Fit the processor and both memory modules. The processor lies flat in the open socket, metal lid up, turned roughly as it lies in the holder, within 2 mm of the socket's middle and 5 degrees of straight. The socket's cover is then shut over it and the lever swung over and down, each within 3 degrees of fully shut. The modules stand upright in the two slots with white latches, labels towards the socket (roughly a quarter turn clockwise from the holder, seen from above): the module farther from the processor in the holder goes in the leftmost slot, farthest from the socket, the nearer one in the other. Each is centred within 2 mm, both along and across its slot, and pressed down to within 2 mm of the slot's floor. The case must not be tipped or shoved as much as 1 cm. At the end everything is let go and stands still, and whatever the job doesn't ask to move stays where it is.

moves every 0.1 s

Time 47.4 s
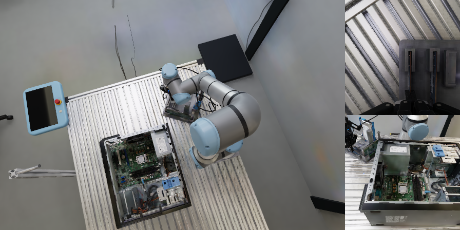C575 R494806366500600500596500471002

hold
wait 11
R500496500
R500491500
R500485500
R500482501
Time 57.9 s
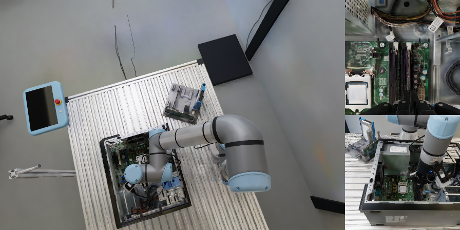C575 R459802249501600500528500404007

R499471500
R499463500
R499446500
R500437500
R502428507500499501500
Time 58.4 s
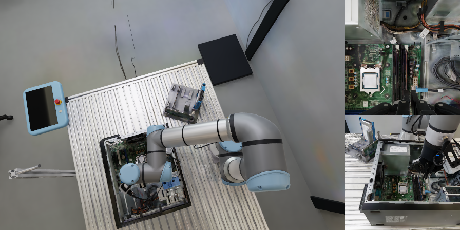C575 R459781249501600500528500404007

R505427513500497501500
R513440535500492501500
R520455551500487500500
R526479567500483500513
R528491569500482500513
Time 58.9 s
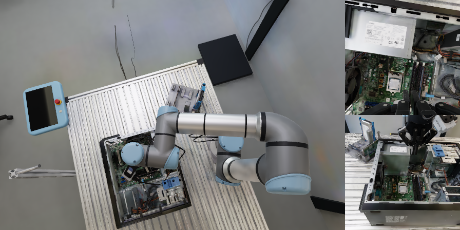C575 R466760269500600500544500410014

R529500572500482500511
R529500572500482500500
R529501572500482500500
R529501572500482500500
R529500572500482500500
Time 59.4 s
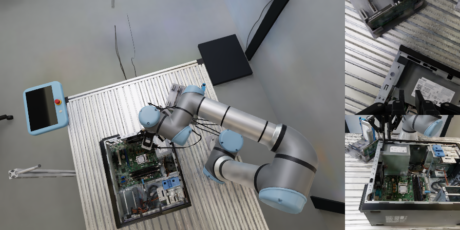C575 R479760302500600500568500426019

R529500572500482500500
R529500571500482500500
R529501571500482500500
R529502571500482500500
R528503572500482500500
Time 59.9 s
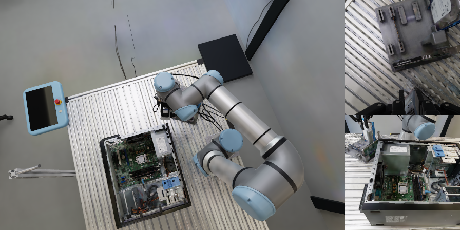C575 R492760334500600500586500448019

R527512570500482500500
R526521569500483500500
R522540556500486500500
R519553546500488500500
R512561527500493500500
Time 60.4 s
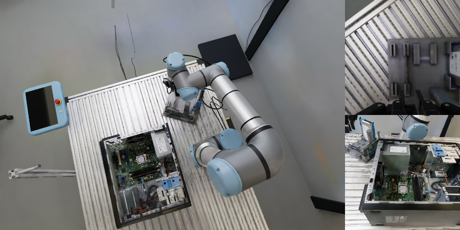C575 R502775360500600500595500470019

R507559516500496500500
R502550504
R501541501
R501527500
R500519500
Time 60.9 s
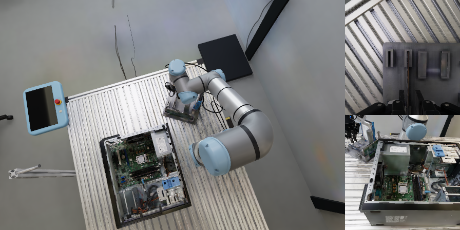C575 R503794363500600500596500472019

R500508499
R500504499
hold
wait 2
R500508499
R500515499
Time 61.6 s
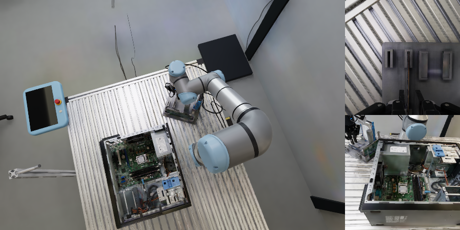C575 R503796363500600500596500472019

R500523499
R500526500
R500522500
R500516500
R500507499500500500480
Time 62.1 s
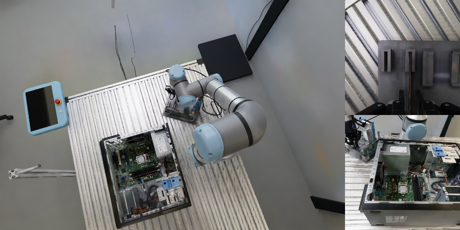C575 R503806363500600500596500472019

R500504499500500500480
R500501499500500500482
hold
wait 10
R500496500
R500491500
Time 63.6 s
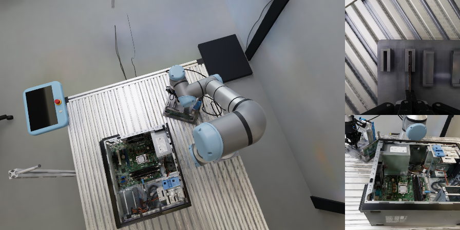C575 R503806363500600500596500472001

R500485500
R500483501
R500478501
R500473501
R500469501
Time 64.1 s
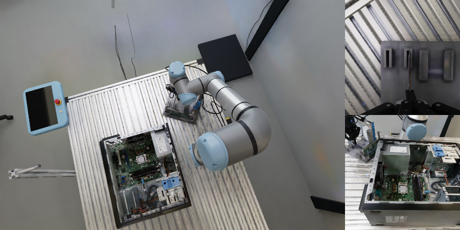C575 R503797363500600500596500472001

R500470501
R500478501
R500485501
R500493501
R500496501
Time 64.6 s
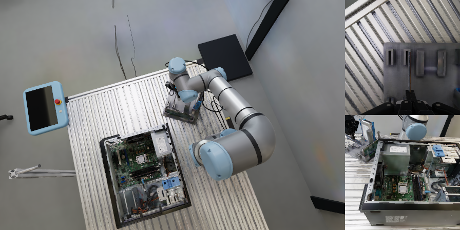C575 R503789363500600500596500472001

hold
hold
R500492500
R500484500
R499464499
R498450498
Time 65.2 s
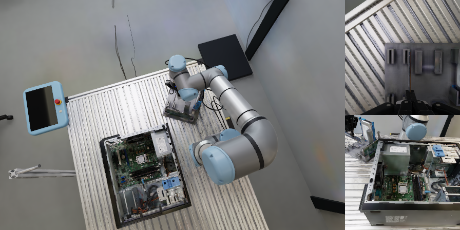C575 R503781363500600500596500472001

R493437486500504500499
R489436475500507500499
R481448455500512500499
R476462444500515501499
R472482432500517501499
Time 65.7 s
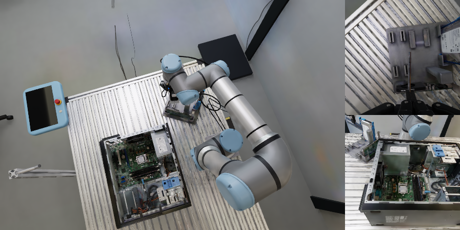C575 R497759349500600499591500460001

R471491431500518501499
R471499429499518500499
R471501429499519500499
R471501429499519501499
R471501429499519501499
